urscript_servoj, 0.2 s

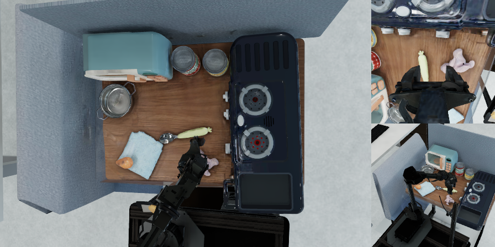R joints -25 -5 35 15 45 -132, 271 -94 75, 29 3 -96, -94 -14 -30, 47. Camera 365 -228 892, -3 21 -98, 6 -97 -22
servoj([-0.4333, -0.0945, 0.6174, 0.2575, 0.7939, -2.3110])
rq_move(19)

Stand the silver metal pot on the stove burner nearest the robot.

servoj([-0.3238, -0.0948, 0.6017, 0.2019, 0.8072, -2.2149])
rq_move(14)
